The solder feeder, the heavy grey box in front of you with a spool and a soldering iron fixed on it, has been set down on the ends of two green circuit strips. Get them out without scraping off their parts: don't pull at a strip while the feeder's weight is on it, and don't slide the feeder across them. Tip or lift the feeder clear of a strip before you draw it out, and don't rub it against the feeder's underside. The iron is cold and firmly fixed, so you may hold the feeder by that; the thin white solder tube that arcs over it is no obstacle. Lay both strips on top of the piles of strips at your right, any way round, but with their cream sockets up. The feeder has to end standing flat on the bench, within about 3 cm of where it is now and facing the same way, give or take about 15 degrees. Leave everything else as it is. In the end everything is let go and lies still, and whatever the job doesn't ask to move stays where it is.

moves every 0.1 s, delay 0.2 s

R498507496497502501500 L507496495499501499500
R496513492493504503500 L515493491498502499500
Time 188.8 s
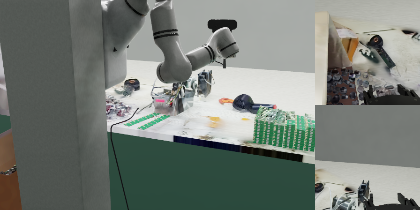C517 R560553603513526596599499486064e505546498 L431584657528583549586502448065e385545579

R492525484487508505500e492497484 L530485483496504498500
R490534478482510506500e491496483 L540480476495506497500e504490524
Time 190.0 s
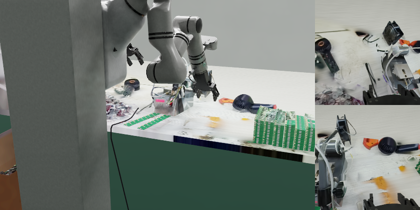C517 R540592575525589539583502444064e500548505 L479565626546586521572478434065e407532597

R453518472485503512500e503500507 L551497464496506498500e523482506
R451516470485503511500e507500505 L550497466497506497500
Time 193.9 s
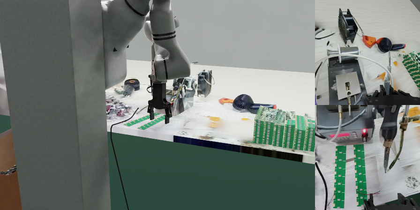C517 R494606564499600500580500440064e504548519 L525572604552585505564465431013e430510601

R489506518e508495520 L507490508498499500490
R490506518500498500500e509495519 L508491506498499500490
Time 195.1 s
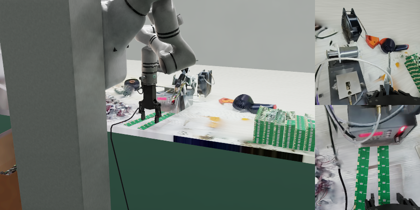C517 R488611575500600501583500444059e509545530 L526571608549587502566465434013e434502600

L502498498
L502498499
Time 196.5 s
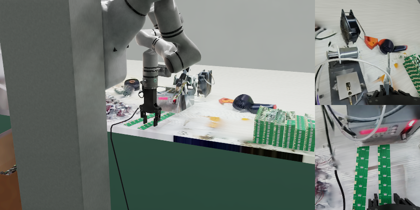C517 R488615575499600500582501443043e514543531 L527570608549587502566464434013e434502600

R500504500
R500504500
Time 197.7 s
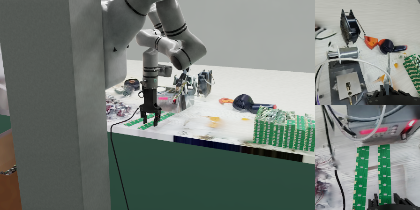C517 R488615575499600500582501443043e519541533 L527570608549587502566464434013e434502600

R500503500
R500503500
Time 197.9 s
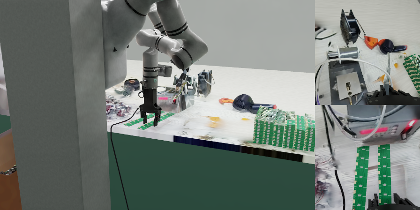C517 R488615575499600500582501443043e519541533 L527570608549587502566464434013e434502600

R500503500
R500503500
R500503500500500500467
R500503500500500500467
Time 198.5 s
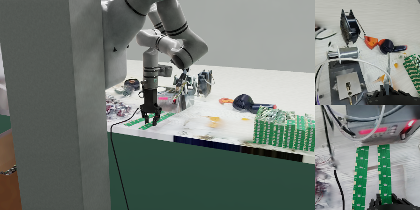C517 R489615575499600500582501443030e520541533 L527570608549587502566464434013e434502600

R500500499500500500481
R500500500500500500481
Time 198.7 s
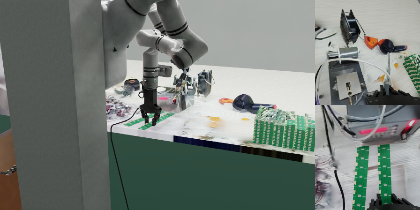C517 R489615575499600500582501443030e520541533 L527570608549587502566464434013e434502600

hold
hold
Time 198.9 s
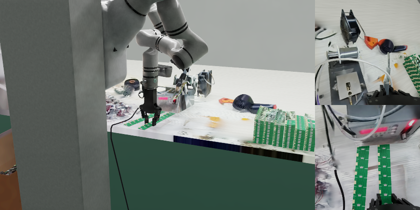C517 R488615575499600500582501443030e520541533 L527570608549587502566464434013e434502600

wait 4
R497499495
R494497490
R488498483
R484499479e503500495
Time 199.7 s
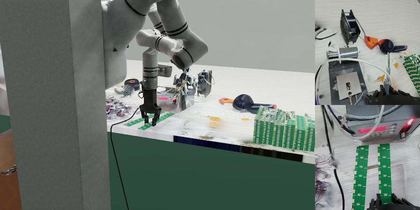C517 R488614573499600500582501443030e519541532 L527570608549587502566464434013e434502600

R489498479500502501490e507498495
R500496482500504500490
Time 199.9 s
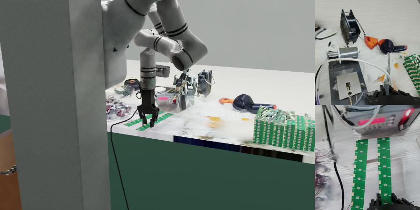C517 R484614568499600500582501443030e520541530 L527570608549587502566464434013e434502600

R519493481500512499490
R533489480500518499490
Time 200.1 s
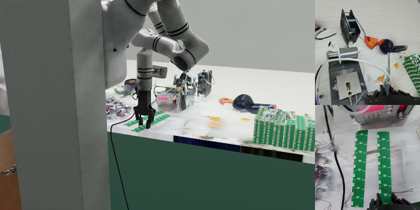C517 R484613565499600500580501440030e521541528 L527570608549587502566464434013e434502600

R544487481499521498490
R543486481499522499490
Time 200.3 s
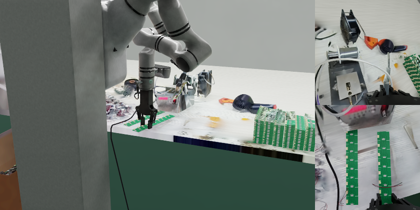C517 R489611561499600501572501431030e524541523 L527570608549587502566464434013e434502600

R545479483500522499490
R548473484500521499490
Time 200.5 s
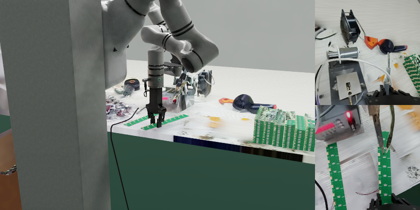C517 R498608558500600500560500420030e528540517 L527570608549587502566464434013e434502600

R551468488499520500490e528480482
R551464489499521500490e531474487
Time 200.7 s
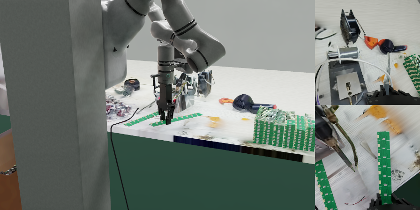C517 R508602555500600501546501411030e532538512 L527570608549587502566464434013e434502600

R553464491500521499490
R553466491500520499490
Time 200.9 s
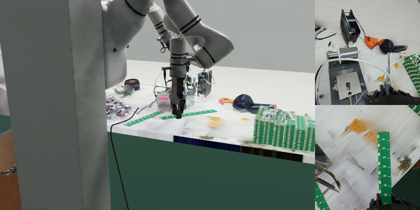C517 R518595553499600500531500405030e537533508 L527570608549587502566464434013e434502600

R555474491499520499490
R557479493499519500490e525464481
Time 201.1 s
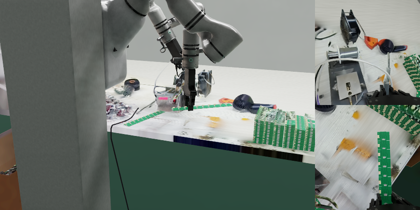C517 R529588551499600501516501401030e542528506 L527570608549587502566464434013e434502600

R559487494500517501490e522463480
R564491495500516500490
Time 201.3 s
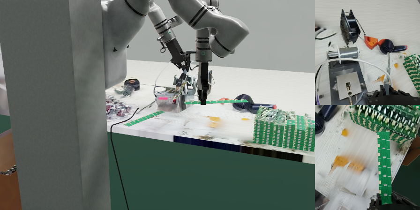C517 R540584550498600500503500400030e546522502 L527570608549587502566464434013e434502600

R563498494500516501490
R563502497501516502490
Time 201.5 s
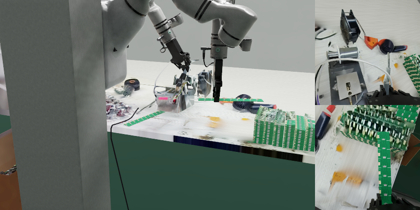C517 R553582549498600500491500400030e550516499 L527570608549587502566464434013e434502600

R560505498501515502490
R558506500500514501490
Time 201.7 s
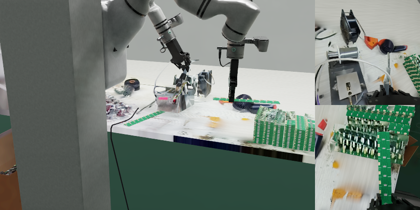C517 R566583547496600500480500402030e552513500 L527570608549587502566464434013e434502600

R550510500500508500490
R544512501
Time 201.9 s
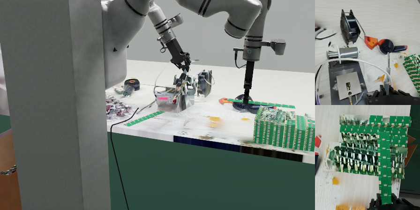C517 R578585547494600501470499405030e553511503 L527570608549587502566464434013e434502600

R534511501
R527509502
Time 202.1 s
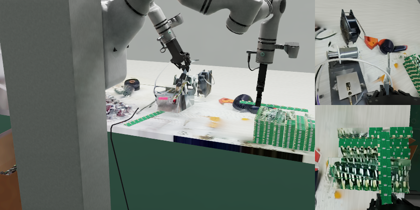C517 R587588546494600501469499405030e555509508 L527570608549587502566464434013e434502600

R514504502
R504500502
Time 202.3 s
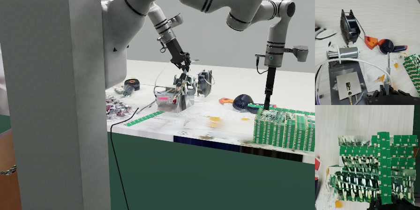C517 R593590546495600501468499405030e556507512 L527570608549587502566464434013e434502600

R501499502
hold
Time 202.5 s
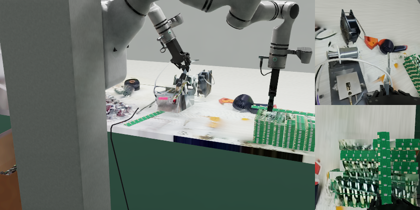C517 R594590546495600501468500405030e556507513 L527570608549587502566464434013e434502600

hold
R501505501
R502510501501499499490
R500511501
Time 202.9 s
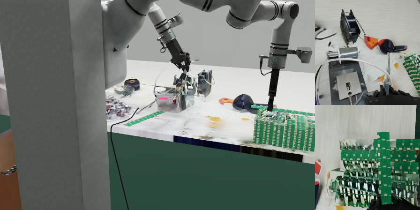C517 R594591546495600501468500405030e556507514 L527570608549587502566464434013e434502600

R498510500
R499506500500499501514
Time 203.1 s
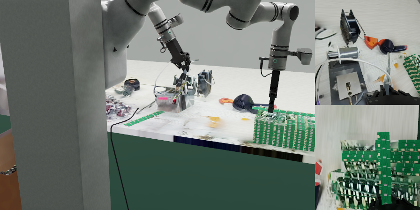C517 R594593547496600502469501405030e556508514 L527570608549587502566464434013e434502600

R499503500500499501514
R499501501500500500512
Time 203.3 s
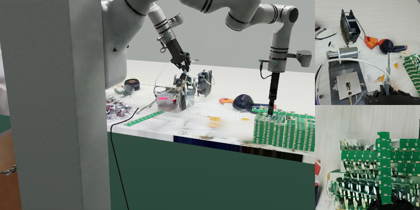C517 R594594546495600502469500405032e555508514 L527570608549587502566464434013e434502600

hold
hold
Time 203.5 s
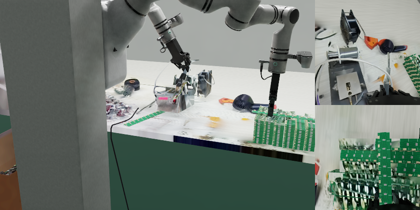C517 R594594547496600502469501405043e555508514 L527570608549587502566464434013e434502600

hold
hold
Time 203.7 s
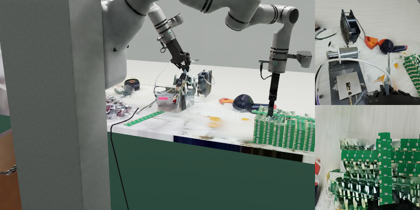C517 R594594547496600502469501405044e555508514 L527570608549587502566464434013e434502600

hold
R500490500
R500479500
R492472501501497499500
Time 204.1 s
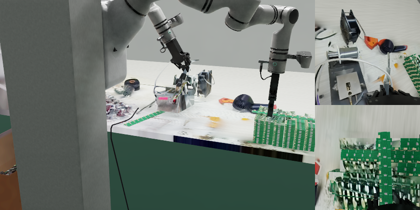C517 R593593546495600502469500405044e556508514 L527570608549587502566464434013e434502600

R481471500500495499500
R460486499500489499500
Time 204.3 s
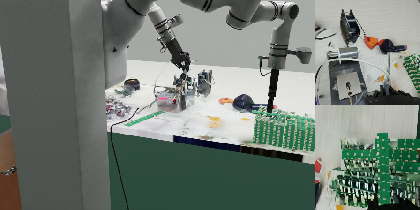C517 R592588547496600502471501404044e556507511 L527570608549587502566464434013e434502600

R446499500500484498500
R435507499500482499507
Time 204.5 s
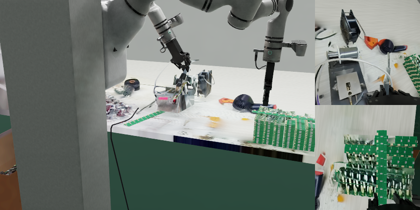C517 R586583548498600502477501403044e555508506 L527570608549587502566464434013e434502600

R435507499500482499507
R436508501499483499508
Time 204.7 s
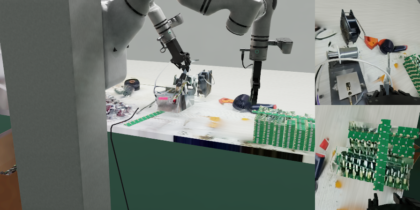C517 R572585548498600502490501401046e552512500 L527570608549587502566464434013e434502600

R437509503499483499500
R437511506500481499500
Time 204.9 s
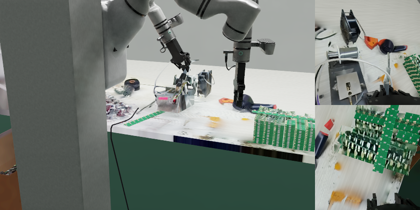C517 R559586548499600500502500400052e550516498 L527570608549587502566464434013e434502600

R438513507501479499500
R439516511501478500500
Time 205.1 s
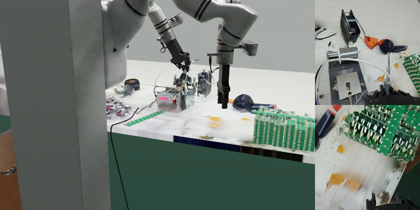C517 R546589549500600500515500401054e548520499 L527570608549587502566464434013e434502600

R440517513501478500500
R440518515501478500500
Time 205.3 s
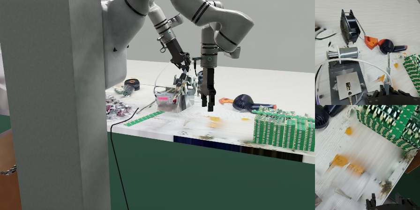C517 R533592550501600499531499405054e545524502 L527570608549587502566464434013e434502600

R440520516501478501500
R441519519501478501500
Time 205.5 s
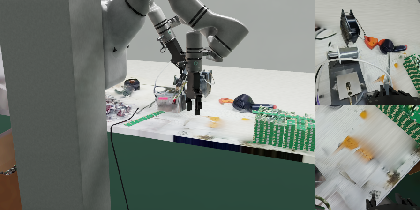C517 R521596552501600499545499411054e542529508 L527570608549587502566464434013e434502600

R442517522501479501500
R448512527501485500500
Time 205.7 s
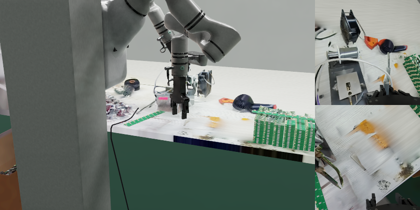C517 R509601555501600499559499419054e538533515 L527570608549587502566464434013e434502600

R453509530501490500500
R456507533501492501500
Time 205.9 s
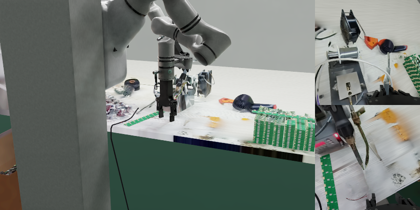C517 R499604560501600500568499427054e532536524 L527570608549587502566464434013e434502600

R457505535501493501500
R460505535501493501500
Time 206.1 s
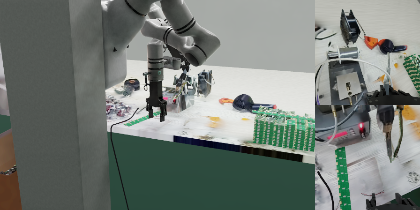C517 R490606567501600500572499430054e526537532 L527570608549587502566464434013e434502600

R461506534501492501500
R475508528500496500500e485487531
